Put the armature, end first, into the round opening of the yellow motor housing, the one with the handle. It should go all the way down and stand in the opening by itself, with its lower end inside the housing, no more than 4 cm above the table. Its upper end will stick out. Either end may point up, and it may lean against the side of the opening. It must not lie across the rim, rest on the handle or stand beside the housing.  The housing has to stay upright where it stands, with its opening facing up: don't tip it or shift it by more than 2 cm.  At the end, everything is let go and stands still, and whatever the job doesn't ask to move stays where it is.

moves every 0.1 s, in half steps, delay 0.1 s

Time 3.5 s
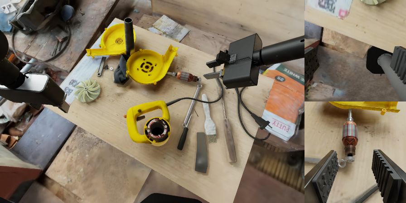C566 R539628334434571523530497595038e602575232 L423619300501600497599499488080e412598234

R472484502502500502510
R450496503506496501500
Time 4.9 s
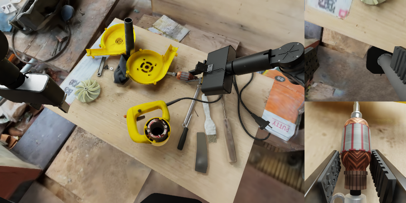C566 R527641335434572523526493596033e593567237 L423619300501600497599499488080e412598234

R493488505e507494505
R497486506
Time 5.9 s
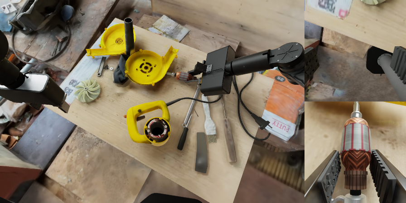C566 R526641334434572522526494596033e594566237 L423619300501600497599499488080e412598234

R492490503
R492490503
R493488505
R498474502
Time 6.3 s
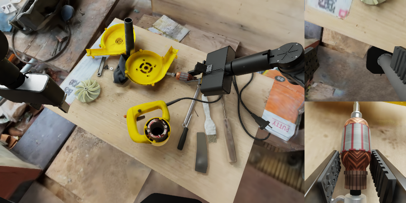C566 R526641334434572522526494596033e594567237 L423619300501600497599499488080e412598234

R502462500
R503434495500504502490
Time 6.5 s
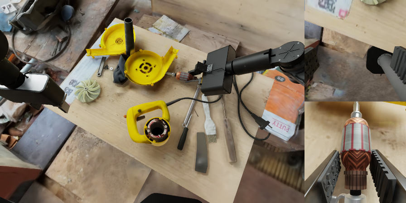C566 R527639334434572522526494596033e595568236 L423619300501600497599499488080e412598234

R503410490494508501490
R498402484478524499490
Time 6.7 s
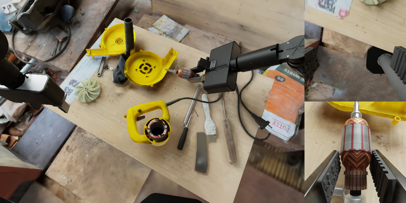C566 R528632333434572522529497596033e596572233 L423619300501600497599499488080e412598234

R491404481460542499490
R483414480456546500490
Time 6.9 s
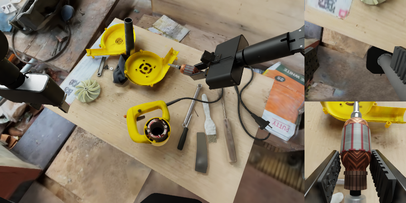C566 R529624330438576521542510590033e596573232 L423619300501600497599499488080e412598234

R477426481454546500490e485468520
R472432475454546500490e483462523
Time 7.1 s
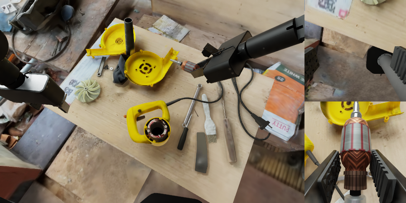C566 R527616327443580516561529573033e595570234 L423619300501600497599499488080e412598234

R476434475455546498490
R472434470456546500490
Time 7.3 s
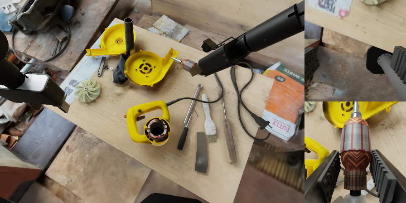C566 R526612324446583512571538559033e593567236 L423619300501600497599499488080e412598234

R467438466454546502490
R465444464454546502490
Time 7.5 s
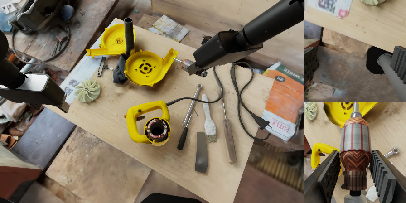C566 R524607321448585507581546537033e590564237 L423619300501600497599499488080e412598234

R465448462454546500490e480462515
R464452458452544501490e484466514
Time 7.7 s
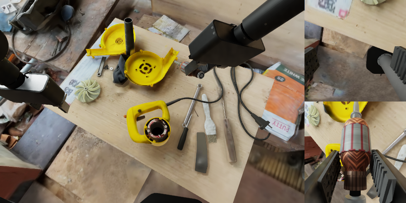C566 R520601315449586498586551505033e586560239 L423619300501600497599499488080e412598234

R468456460454544500490
R464462458454546500490
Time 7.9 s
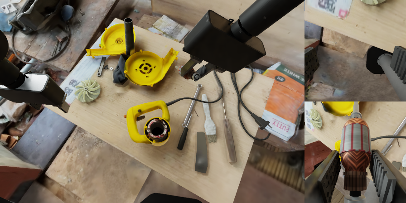C566 R519599312449586493586550486033e585558239 L423619300501600497599499488080e412598234

R464468456452548501490
R464472456452546502490e488496498
